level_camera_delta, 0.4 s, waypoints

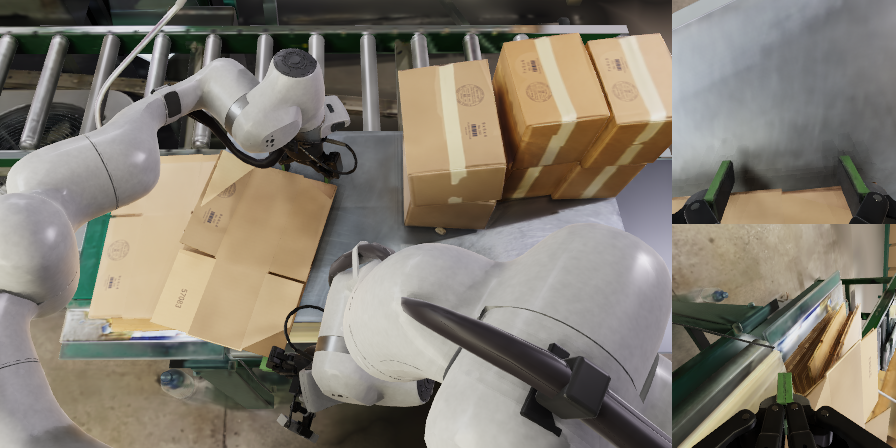R -126 968 194, -74 64 18, -61 -76 22, 0. L -62 953 589, 0 100 0, 95 0 -32, 90. Camera 958, 0 89 45, 100 0 0

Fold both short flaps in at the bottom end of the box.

R502500504501500500499 L501501504499500500501
